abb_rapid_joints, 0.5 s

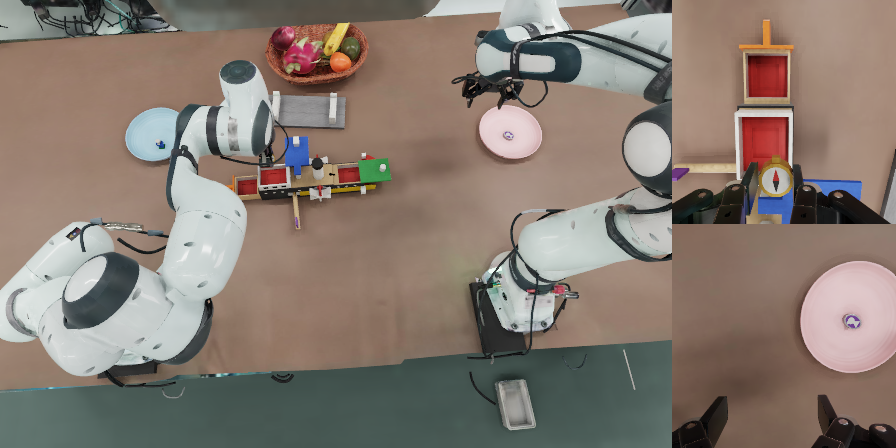R joints 5 -9 2 -141 -2 127 20, 439 -470 209, -8 -4 -100, -18 -98 6, 74. L joints 51 -59 -91 -126 -63 111 -99, 351 131 163, 3 -1 -100, 100 4 3, 28. Camera -203 -15 1121, 34 -2 -94, -8 -100 -1
T_ROB_R: MoveAbsJ [5.0,-9.4,2.5,-140.6,-1.9,127.4,20.2], vmax, fine, tool0;
T_ROB_R: g_MoveTo 74.1;
T_ROB_L: MoveAbsJ [50.6,-58.8,-91.4,-126.3,-63.5,111.4,-98.8], vmax, fine, tool0;
T_ROB_L: g_MoveTo 28.3;

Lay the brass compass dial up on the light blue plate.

T_ROB_R: MoveAbsJ [10.3,-9.3,7.9,-137.2,-3.2,122.0,14.9], vmax, fine, tool0;
T_ROB_R: g_MoveTo 74.5;
T_ROB_L: MoveAbsJ [55.1,-58.4,-84.9,-129.2,-60.3,106.8,-106.9], vmax, fine, tool0;
T_ROB_L: g_MoveTo 0.0;
